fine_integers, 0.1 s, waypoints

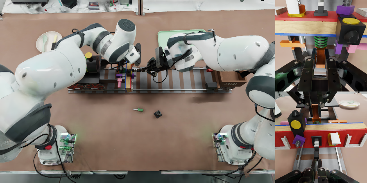R 390 -10 140, 2 82 -58, 100 -2 1, 4. L 384 133 193, 3 19 -98, -100 -1 -3, 17. Camera -92 21 1039, 35 1 -94, 0 -100 -1
38971,-1049,14035,-16597,-16414,-8687,415,38417,13250,19349,-21170,20980,1646,1700

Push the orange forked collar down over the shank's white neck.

38524,-1043,14378,-16433,-16405,-8638,392,38616,13050,17549,-21014,21069,1989,38
